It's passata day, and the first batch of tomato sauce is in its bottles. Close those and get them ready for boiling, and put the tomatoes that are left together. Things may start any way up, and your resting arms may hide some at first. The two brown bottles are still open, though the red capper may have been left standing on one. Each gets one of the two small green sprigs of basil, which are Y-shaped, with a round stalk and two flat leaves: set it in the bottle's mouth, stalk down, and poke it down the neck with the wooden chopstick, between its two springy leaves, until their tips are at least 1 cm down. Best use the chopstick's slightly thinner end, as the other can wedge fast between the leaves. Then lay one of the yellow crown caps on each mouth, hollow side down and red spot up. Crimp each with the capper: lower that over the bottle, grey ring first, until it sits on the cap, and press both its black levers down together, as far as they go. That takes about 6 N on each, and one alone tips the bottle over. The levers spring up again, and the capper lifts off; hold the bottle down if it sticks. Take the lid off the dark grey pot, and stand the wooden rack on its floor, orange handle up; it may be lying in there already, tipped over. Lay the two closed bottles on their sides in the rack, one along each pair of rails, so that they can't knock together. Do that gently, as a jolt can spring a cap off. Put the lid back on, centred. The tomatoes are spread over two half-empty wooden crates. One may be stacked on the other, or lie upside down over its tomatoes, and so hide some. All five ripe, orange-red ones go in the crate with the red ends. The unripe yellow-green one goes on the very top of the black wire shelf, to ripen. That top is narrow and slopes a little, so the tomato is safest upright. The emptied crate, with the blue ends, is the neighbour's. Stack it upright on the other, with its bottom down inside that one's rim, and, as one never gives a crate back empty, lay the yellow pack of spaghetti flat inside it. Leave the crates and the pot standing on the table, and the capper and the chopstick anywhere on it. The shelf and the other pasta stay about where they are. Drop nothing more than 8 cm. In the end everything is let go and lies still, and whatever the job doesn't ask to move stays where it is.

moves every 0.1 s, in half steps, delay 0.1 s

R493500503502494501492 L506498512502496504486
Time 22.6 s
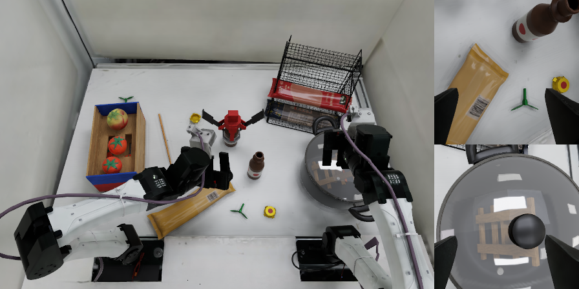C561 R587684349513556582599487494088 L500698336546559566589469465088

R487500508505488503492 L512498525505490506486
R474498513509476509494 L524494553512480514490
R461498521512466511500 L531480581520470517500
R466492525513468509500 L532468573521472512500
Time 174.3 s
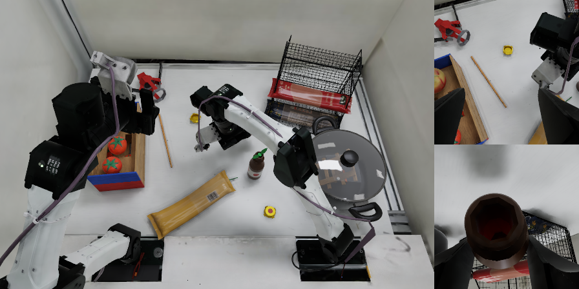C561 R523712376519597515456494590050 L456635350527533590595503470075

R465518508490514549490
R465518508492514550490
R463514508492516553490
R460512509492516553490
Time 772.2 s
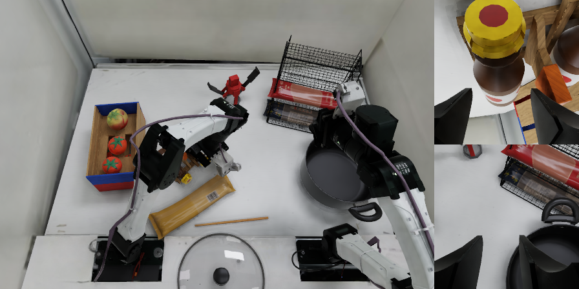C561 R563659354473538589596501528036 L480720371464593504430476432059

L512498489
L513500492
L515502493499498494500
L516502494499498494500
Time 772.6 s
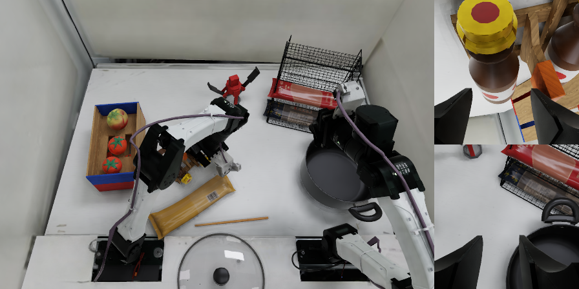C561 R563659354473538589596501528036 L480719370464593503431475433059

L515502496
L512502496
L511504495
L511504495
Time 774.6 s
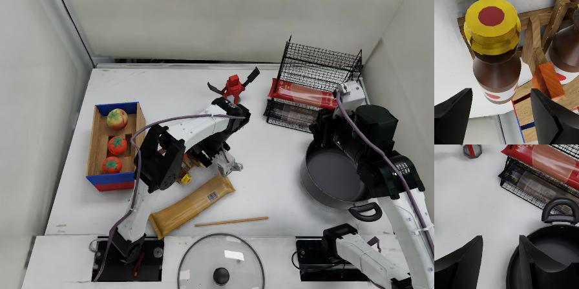C561 R563659354473538589596501528036 L481719369465594503431476432059

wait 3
L502494501
L502486501
L502464501509500494500
L500446500516500491500
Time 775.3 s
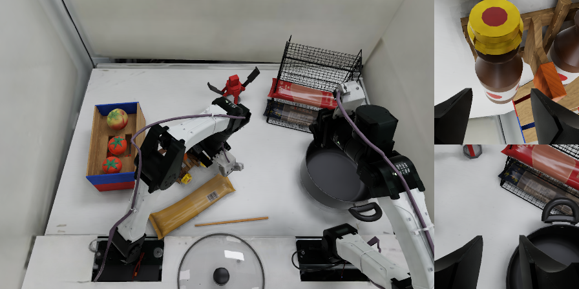C561 R563659354473538589596501528036 L482719370466594503430477432059

L497426498525500486500
L494404498537500479500
L483402500539490476500
L474414506538482473500
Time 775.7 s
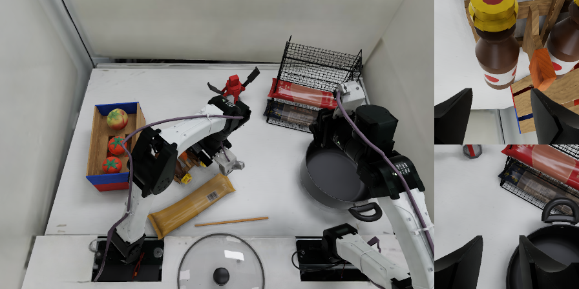C561 R563659354473538589596501528036 L482711368472595511429487430059

L462438505533468474500
L453460501526460477500
L447466499523452474500
L447466499522448472500
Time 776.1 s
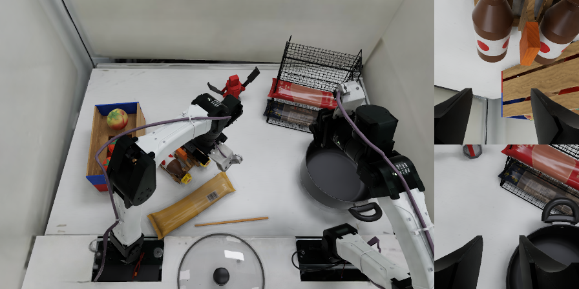C561 R563659354473538589596501528036 L478702367480596520438503422059

L448464498523448467500
L450464494523448467500
L451466493521448466500
L453468494521448466500
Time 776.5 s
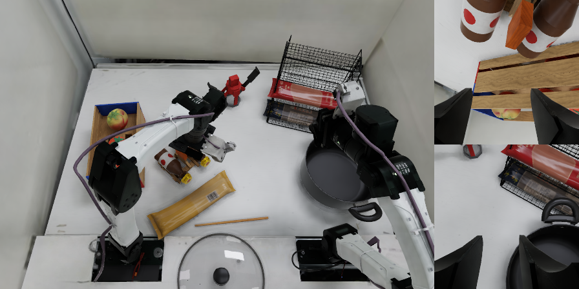C561 R563659354473538589596501528036 L470698365486596524459517410059

L456470493521450466500
L456470493521450466500
L456470493521450466500
L457470495522448464500
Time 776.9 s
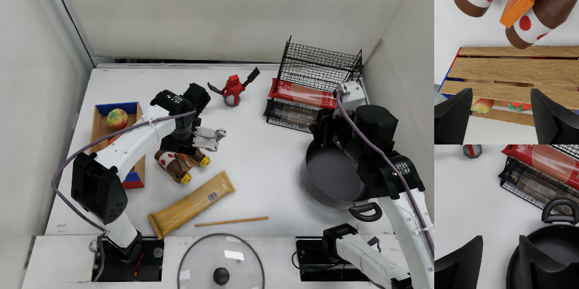C561 R563659354473538589596501528036 L463694363493596529484527405059

R483508500498498499500 L456470496524448466477
R463514501496494499500 L456470496524448466477
R438526501492490497500 L462472498522454469483
R426534504491492496500 L467474501521458471500
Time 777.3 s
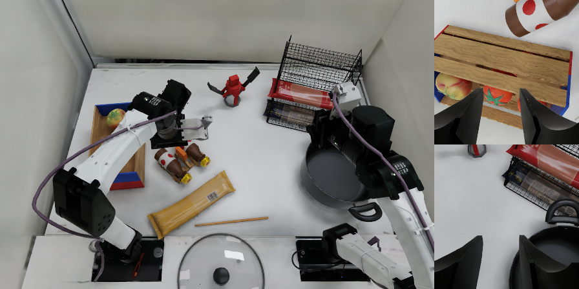C561 R559660353470539587595501532036 L455690361498594535511535407037

R425538509489494495500 L473478503518462474500
R427536510491496496500 L474482502517464475500
R429534511492498497500 L472480502517466475500
R426532512494498498500 L472480502520466475500
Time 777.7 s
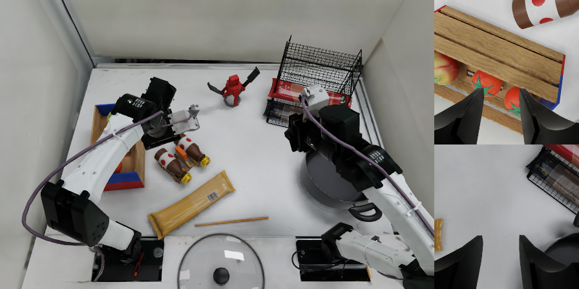C561 R546667353465548581591500541036 L450687359500592540531538413036

R449514511 L479482505518474481500
R448512512499500502500 L482482505518474481500
R440512512497498500500 L481482506517474480500
R420518510496494499500 L474480506519468477500
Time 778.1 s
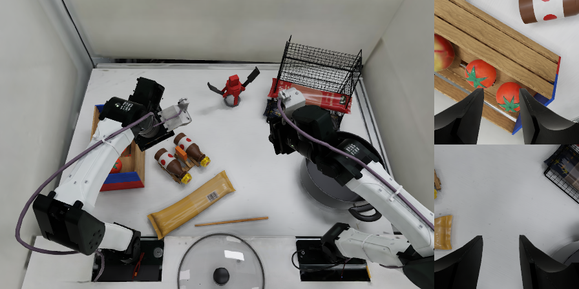C561 R536673353463553577590499544036 L447685358501590543545538419036

R438506508 L478482507518474481500
R439500511500496503500 L480480508518476481500
R438494512502498504500 L480480508518474481500
R418500513500494503500 L473480508519470479500
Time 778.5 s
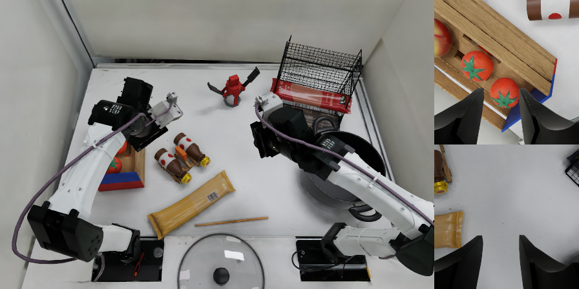C561 R527679353461558571587498549036 L443683356502588547557537427036

R407512511496490502500 L471478507520466478500
R408516509494490501500 L472476505523466477500
R410514510494492501500 L471474507523466477500
R433498509498494503500 L481480509520476482500
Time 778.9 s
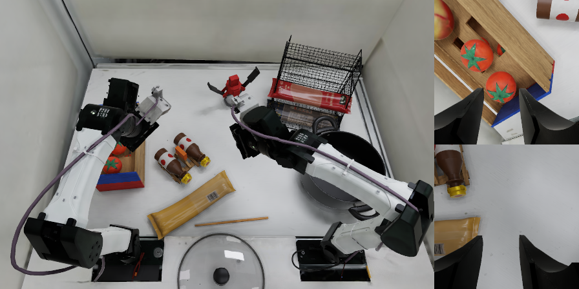C561 R514684354458563566583497555036 L438681355501586551571535439036

R431500505498494503500 L480480511520476482500
R428504506495492504500 L480480511520474482500
R410510503493488503500 L473478510521470480500
R402522500490486500500 L470474508522468479500
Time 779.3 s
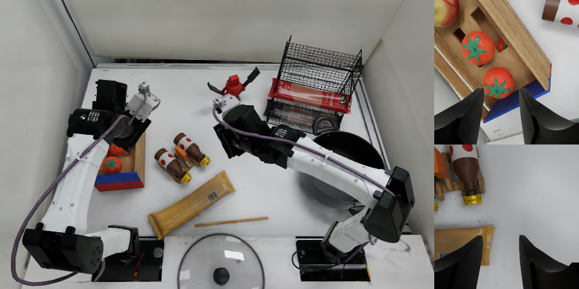C561 R503687355456565562581498559036 L435679354500584554580532449036

R405528497488486499500 L470474508522468479500
R405524497488486499500 L470474508523468477500
R409524495490486498500 L471474509523466477500
R411528491488486496500 L470472511523466477500
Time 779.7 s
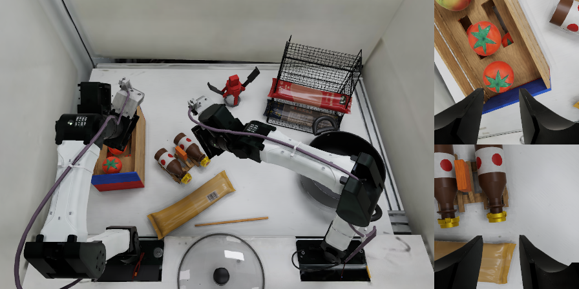C561 R489692356453568556576499565036 L430677352498581558590527465036

R418532489486486495500 L470472511524468480500
R432538492487488494500 L470472511524468480500
R449540496489490495500 L470470511525470481500
R465536495491492496500 L475470512524472483500
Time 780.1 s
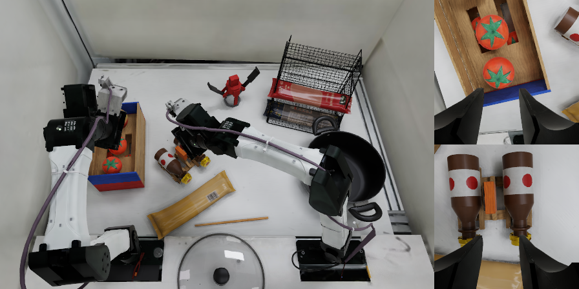C561 R476698357451571550572501569036 L426675351496579561596520481036

R472528495493494495500 L478472514522478486500
R478518497497496498500 L480474515522478486500
R484512499 L477472516521478488500
R490510498 L475470514522478489500
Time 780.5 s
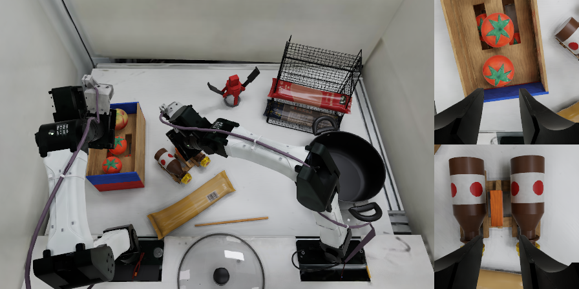C561 R472703358451574547571502570036 L423674350494577563599513494036

R488508499 L477466516524480490500
R487508501 L480466515525484493500
R487506501 L480464515525484493500
R490502500 L480464515523484494500
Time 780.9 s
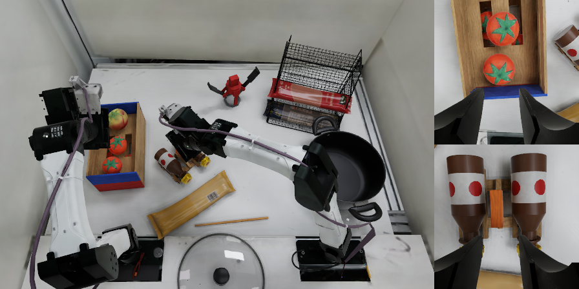C561 R472705358452574547571501571036 L420673349492577564600508504036

R490496500 L481466516522486496500
R490494500 L485468519521490498500
R490496500 L489468519522494500500
R490496500 L491468520520496502500
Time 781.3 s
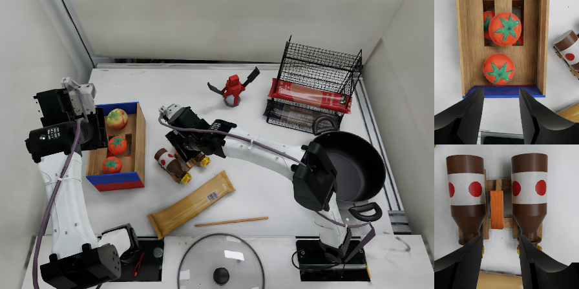C561 R472705358452575546571502571036 L419672349491576564599504510036

R490496500 L491468520521498505500
R490496500 L491468520519498504500
R491496499 L489468519521498505500
R491496499 L489468519521498505500
R493494500 L489468519519498504500
R493494500 L489470519519498504500
R493494500 L489470519519498504500
R493494500 L489470519518498505500
R494494498 L489470519518498505500
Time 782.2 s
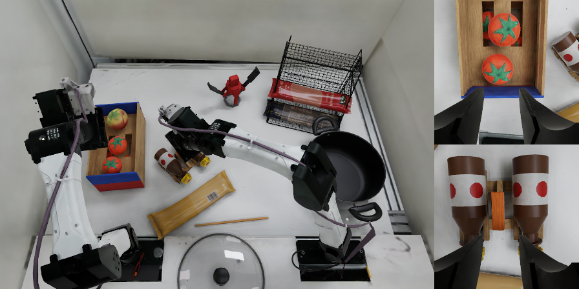C561 R471705358452574546571502571036 L419672349491576565599503510036

R496496499 L488470521518498505500
R496496499 L488470521518498505500
R497498498 L489470519518498505500
R497498498 L488470521518498505500
R497498498 L488470521518498505500
R497496498 L488470521518498505500
R497498498 L488470521518498505500
R497498498 L488470521518498505500
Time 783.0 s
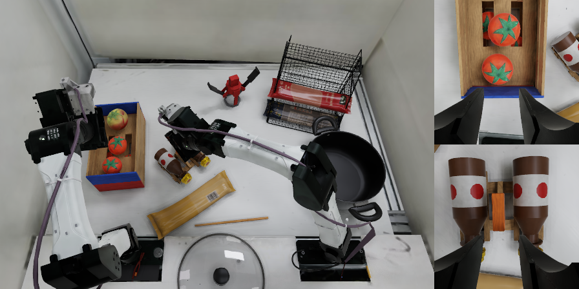C561 R471705358451574546571502571036 L419672349491576565599503510036

R497498498 L489472519518498505500
R497498498 L492476514515498503500
R497498498 L496484509510500502500
R497498498 L498490506506500502500
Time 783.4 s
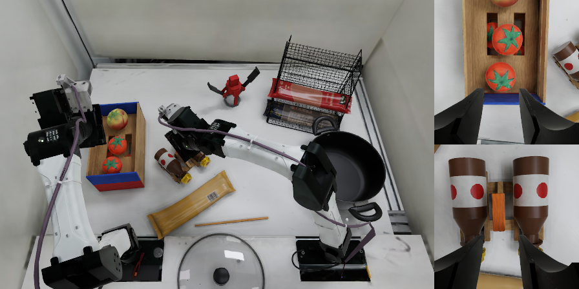C561 R471705358451574546571502571036 L418670351489572569599504511036

L499494504
L499494504
L498496503
L498496503
L498496503
L499496502
R495512507 L499496502
R490526510 L499496502
R485540514
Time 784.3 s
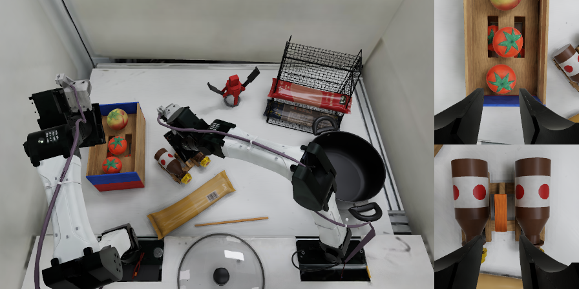C561 R470705358451574546570502571036 L418669351489571570599504511036

R485544514500498500500
R487540515
R491528513
R495522514
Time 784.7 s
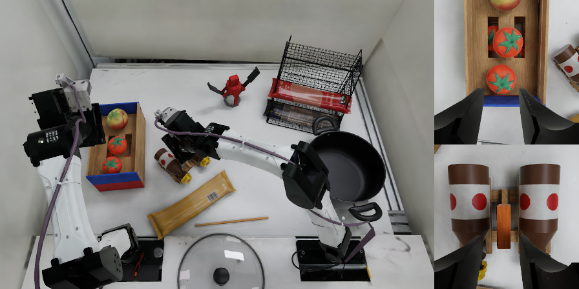C561 R467712359450574546569502572036 L418669351489570570599504511036

R498520513
R498522513
R501522513
R501522513
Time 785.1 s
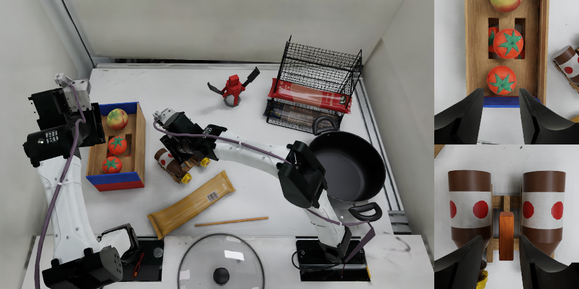C561 R466714360450573546569502573036 L418669351489570571599505512036

R501518513
R502512511
R502506511
R505502511
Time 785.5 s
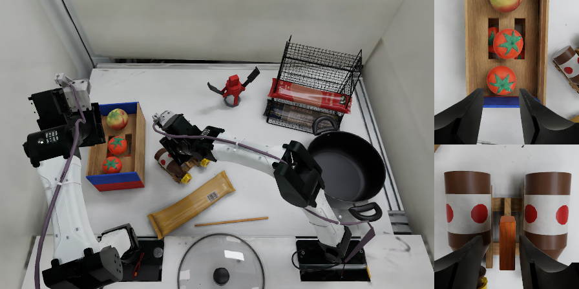C561 R465717361450574545569502573036 L418669351489570571599504512036

R506500509
R506500509
R506500509
R506500509
R506500509
R505500506
R505500506
R507502507
R506502509
R506502509
R507502507
R507502507
R507502507
R507502507
R507502507
R507502507
R505502503
R505502503
R505502503
R505502503
R505502503
R505502503
R505502503
R505502503
R505502503
R505502503
R503502502
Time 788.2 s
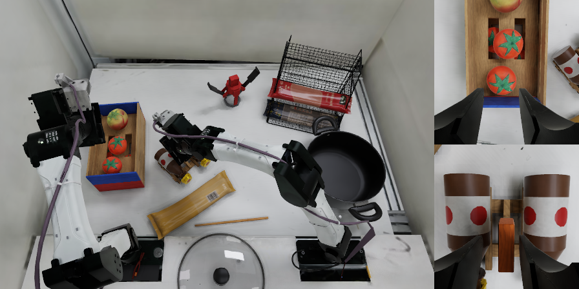C561 R465717361450573546569502573036 L418669351489570571599504512036

hold
hold
hold
R500502497498500499464
R500502497498500499464
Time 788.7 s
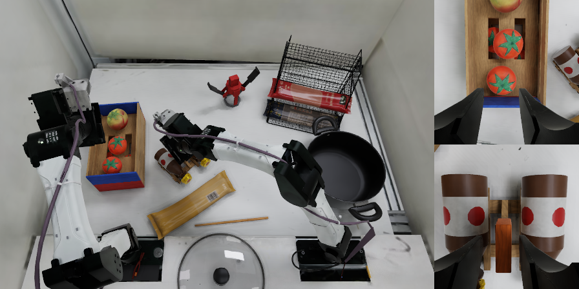C561 R465717362450573546569502572029 L418669351489570571599504512036

R501502498498500499478
R499502494498498499487
R499502494498498499487
R499502494498498499487
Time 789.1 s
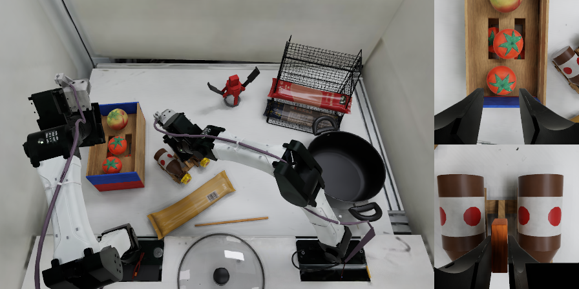C561 R466717362450573546569502572014 L418669351489570571599504512036

R499500494
R499500494
R499496494
R499494494
R499490494
R499488494
R499484494
R499482494
R501480496
R499476494
R501474496
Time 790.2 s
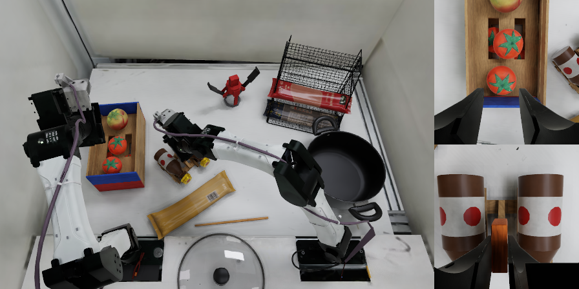C561 R466717362451574546569501572014 L418669351489570571599504512036

R500470497
R497466498
R497462498
R496452499
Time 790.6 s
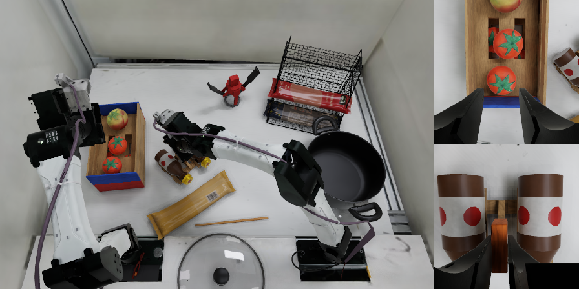C561 R466717361452575544569501573014 L418669351489570571599504512036

R494442501504500505490
R492428501504500508490
R487416505506500509490
R483404507508500513490
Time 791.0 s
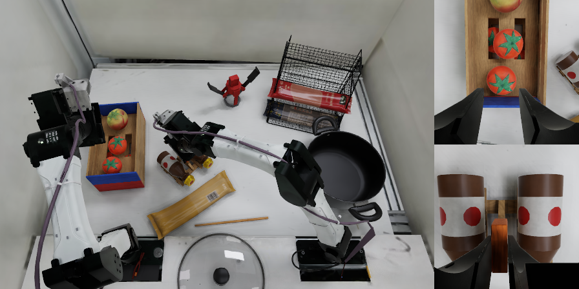C561 R468716360454578542569501573014 L418669351489570571599504512036

R479394512510500514490
R479398512511500515490
R480406511511500515490
R482424512510500514490
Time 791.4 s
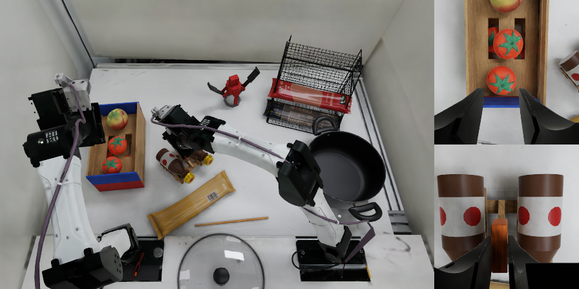C561 R468710360455579542569501573014 L418669351489570571599504512036

R484436509510500514490
R483438510510500514490
R479438512511500515490
R479438512511500515490
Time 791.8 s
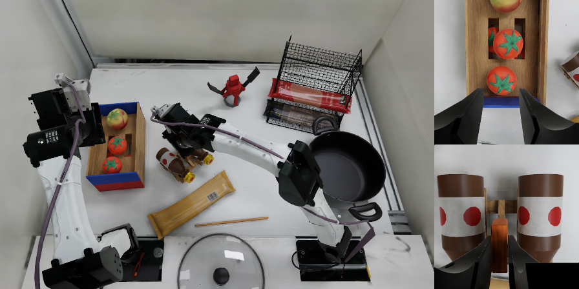C561 R468709360455579541569501573014 L418669351489570571599504512036

R478436514511500515490
R478436514513500516490
R478436514512500518490
R478434514512500518490
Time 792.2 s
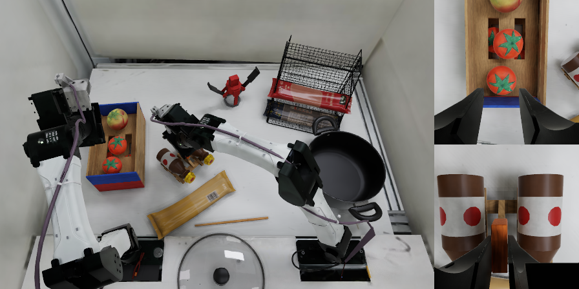C561 R468709359456580541569501573014 L418669351489570571599504512036

R478434514512500518490
R478434514512502518490
R478434514513502516490
R478434514513502516490
R477434516513502516490
R477434516513502516490
R477434516512502518490
R477434516513502519490
R478434514515502518490
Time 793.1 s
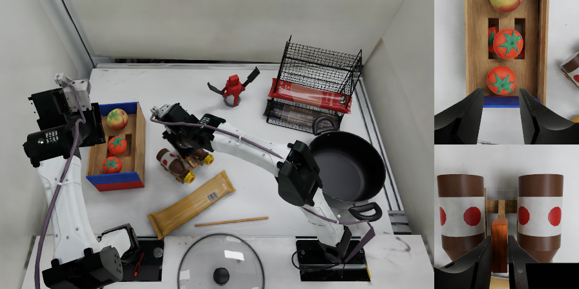C561 R468709359456580540568501573014 L418669351489570571599504512036

R478436514513502516490
R478434514512502518490
R478434514513502516490
R478434514515502518490
R478434514513502516490
R478434514512502518490
R478434514512502518490
R478434514513502519490
R478434514513502519490
R478436514513502516490
R478436514513502516490
R478434514513502516490
R478434514513502519490
R485426514513502519490
R492418514515504520490
R510400514517508524490
R527382514519512525490
R540356516523516530490
R524344522525514534490
R506350523525512534490
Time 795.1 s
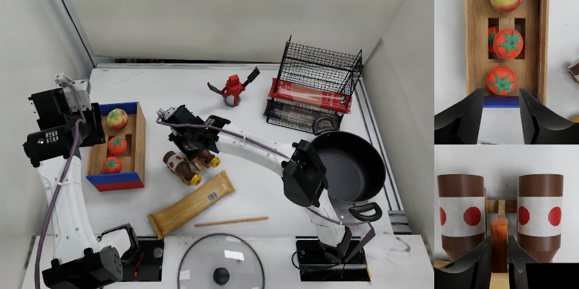C561 R474710358458582540570500572014 L418669351489570571599504512036

R507354525526514536490
R521362519523516533490
R539356518524518532490
R531360519524518532490
